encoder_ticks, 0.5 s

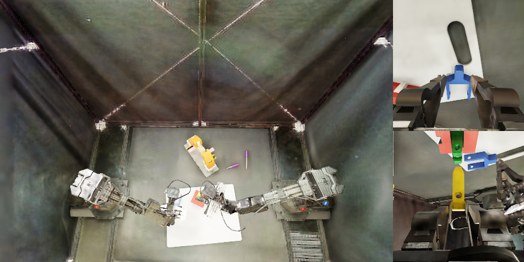R joints 13 0 29 -65 33 88, -7 -1 165, 34 71 -61, -90 43 0, 18. L joints -21 8 26 22 60 -113, -56 130 53, 33 -5 -94, 16 99 0, 35. Camera -210 14 1247, 44 1 -90, 1 -100 0
2200,2052,2377,1307,2423,3050,18,1809,2142,2346,2293,2736,762,35

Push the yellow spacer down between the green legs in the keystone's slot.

2196,2071,2396,1254,2402,3107,6,1809,2142,2346,2293,2736,762,36
